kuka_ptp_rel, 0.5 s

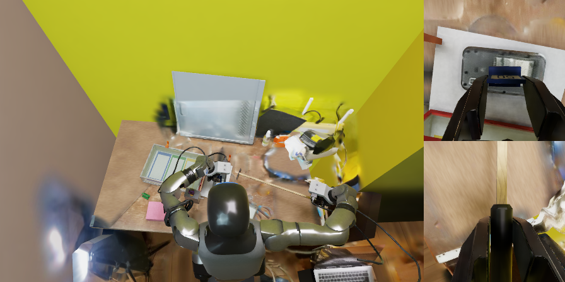R joints 20 -95 2 27 41 -20 69, 159 -373 111, 15 31 -94, 90 -44 0, 18. L joints -78 40 -71 10 -21 42 -57, 295 24 59, -5 -37 -93, -99 10 1, 33. Camera -143 41 1156, 50 1 -87, -3 -100 -2

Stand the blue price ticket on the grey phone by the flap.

R: GRIP(0.0)
L: PTP_REL {A1 1.19, A2 -0.81, A3 -0.31, A4 1.62, A5 0.64, A6 -1.49, A7 0.69}
L: GRIP(0.0)
